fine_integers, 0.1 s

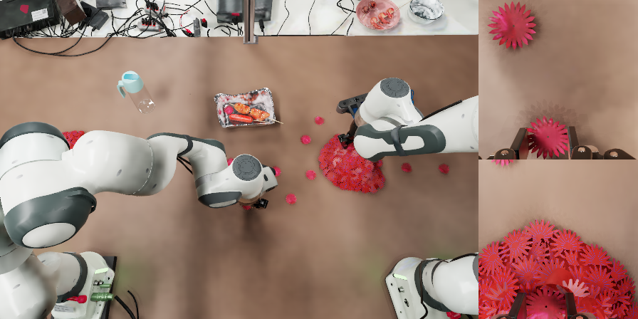R 452 -359 63, 0 0 -100, 31 -95 0, 35. L 239 7 29, -3 -1 -100, -35 -94 1, 36. Camera -2 4 1070, 36 3 -93, 2 -100 -2
45235,-35923,6250,31021,4953,12,3517,23864,715,2880,30820,-5556,-376,3580

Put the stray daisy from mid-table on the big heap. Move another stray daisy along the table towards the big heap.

45206,-35936,6264,31023,4947,15,9,24743,-119,1483,31006,-5192,-5,30
